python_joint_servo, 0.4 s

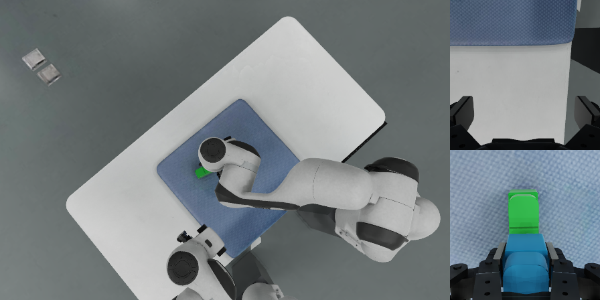R joints 19 13 10 -118 -2 130 91, 507 39 120, -1 2 -100, -96 26 1, 30. L joints 0 -41 0 -145 0 102 44, 323 254 286, -5 -1 -100, -100 -2 5, 85. Camera 389 93 1402, 10 -9 -99, -65 -76 0
right.servo_j([0.338, 0.221, 0.174, -2.053, -0.028, 2.272, 1.584])
right.gripper.move(0.030)
left.servo_j([0.002, -0.719, 0.007, -2.537, -0.001, 1.772, 0.774])
left.gripper.move(0.085)

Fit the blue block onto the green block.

right.servo_j([0.343, 0.229, 0.170, -2.054, -0.050, 2.278, 1.592])
right.gripper.move(0.000)
